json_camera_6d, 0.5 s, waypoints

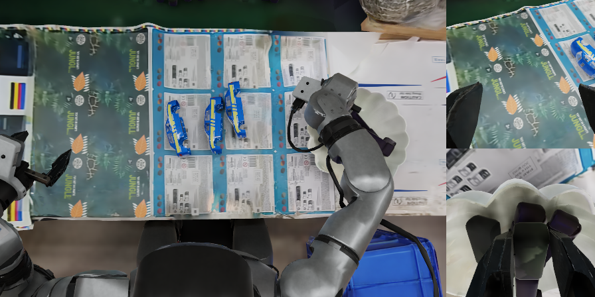R 243 -71 836, 24 16 96, 54 -84 0, 29. L -310 -6 664, 30 -65 70, 93 36 -6, 80. Camera 872, 5 -12 -99
{"right": {"position": [0.243, -0.071, 0.836], "rotation": [-0.806, -0.519, 0.285, 0.543, -0.840, 0.004], "gripper": 0.029}, "left": {"position": [-0.310, -0.006, 0.664], "rotation": [0.219, -0.670, -0.710, 0.929, 0.365, -0.058], "gripper": 0.080}}

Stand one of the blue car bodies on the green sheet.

{"right": {"position": [0.242, -0.071, 0.841], "rotation": [-0.805, -0.526, 0.275, 0.549, -0.836, 0.007], "gripper": 0.040}, "left": {"position": [-0.310, -0.006, 0.664], "rotation": [0.220, -0.669, -0.710, 0.929, 0.365, -0.057], "gripper": 0.080}}
